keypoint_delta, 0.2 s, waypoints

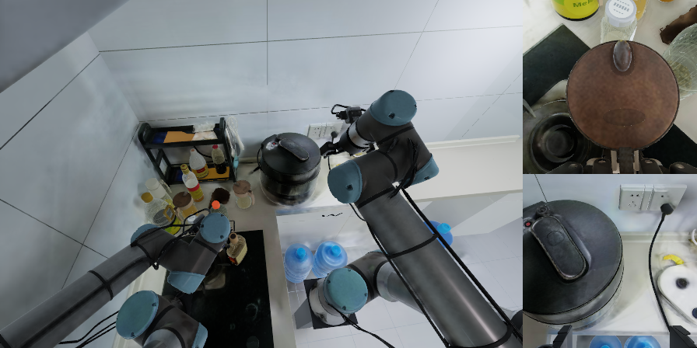R 251 514 510, -4 89 45, 100 0 10, 87. L -191 779 302, -20 95 23, 67 -4 74, 19. Camera 911, -2 77 64, 100 3 0

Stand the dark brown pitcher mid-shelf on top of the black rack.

L503493500487501487512499515
